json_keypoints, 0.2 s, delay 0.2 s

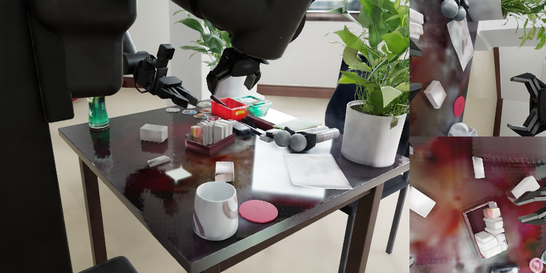R 269 -169 231, 0 43 -90, 100 -6 -3, 106. L 292 52 152, 20 -93 -31, -97 -23 6, 33. Camera -310 -865 475, 54 75 -37, 81 -59 0
{"right": {"points": [268.6, -219.7, 339.6, 206.2, -164.7, 232.6, 331.5, -172.3, 229.4]}, "left": {"points": [267.7, 163.3, 189.2, 266.4, 45.7, 153.5, 318.1, 58.1, 150.5]}}

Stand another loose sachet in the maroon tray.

{"right": {"points": [263.3, -118.9, 352.4, 191.3, -88.1, 249.1, 281.3, -49.7, 244.3]}, "left": {"points": [284.0, 238.9, 279.7, 241.3, 134.7, 211.9, 344.6, 158.9, 194.8]}}
